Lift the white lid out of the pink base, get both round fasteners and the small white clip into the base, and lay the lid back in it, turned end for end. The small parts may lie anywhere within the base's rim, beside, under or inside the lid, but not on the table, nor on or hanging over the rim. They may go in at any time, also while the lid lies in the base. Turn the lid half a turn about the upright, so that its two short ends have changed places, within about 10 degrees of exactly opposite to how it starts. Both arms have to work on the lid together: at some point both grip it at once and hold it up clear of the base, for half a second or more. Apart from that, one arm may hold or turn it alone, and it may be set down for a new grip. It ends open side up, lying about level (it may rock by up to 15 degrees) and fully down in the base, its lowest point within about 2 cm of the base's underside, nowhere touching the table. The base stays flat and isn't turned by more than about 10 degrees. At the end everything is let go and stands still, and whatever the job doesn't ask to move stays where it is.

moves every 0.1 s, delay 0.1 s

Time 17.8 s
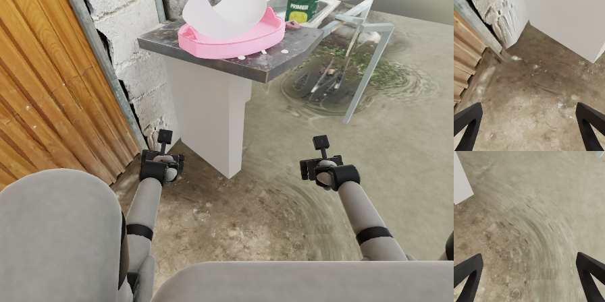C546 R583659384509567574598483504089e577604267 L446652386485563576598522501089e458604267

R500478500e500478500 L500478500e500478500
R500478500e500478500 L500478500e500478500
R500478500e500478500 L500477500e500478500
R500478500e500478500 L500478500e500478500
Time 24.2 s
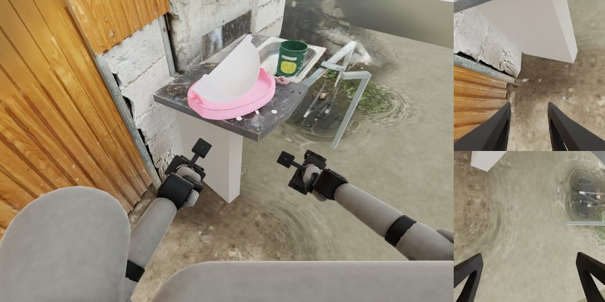C546 R566658376500574568542439567089e598589271 L475640365499563577581546463035e445602252

R494491497499482484500 L524488479499511509500
R497490497499482485500 L524486480499511508500
R506486494500481487480 L524484482500511508500
R512482491502480488480 L524485482500511509500
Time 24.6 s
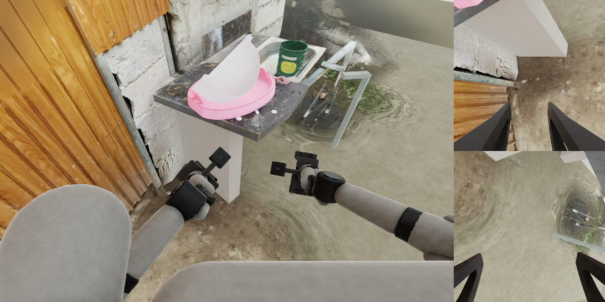C546 R563655373496575566507435575074e605578273 L488636354505566575567554449035e439597253

R524477486504478491490 L524486481500510509500
R531475482504478493500 L523484482500510508500
R542473478505479494500 L523484483500510508500
R545471476505478496500 L523484483500511508500
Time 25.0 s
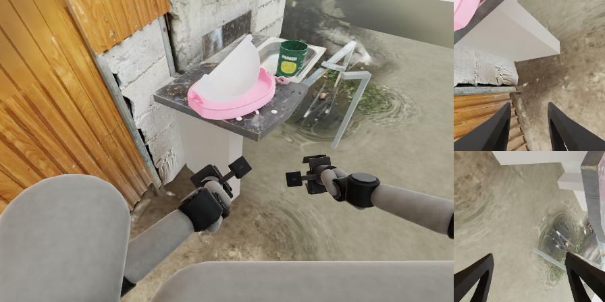C546 R572648366482573566482432571069e615565269 L497633347509568573554559440035e436593257

R546470475505478498500 L522485485500510507500
R549467478506479498500 L520485486501509507500
R547467479507479498500 L517487489501508506500
R547470477506479497500 L515488490500507505500
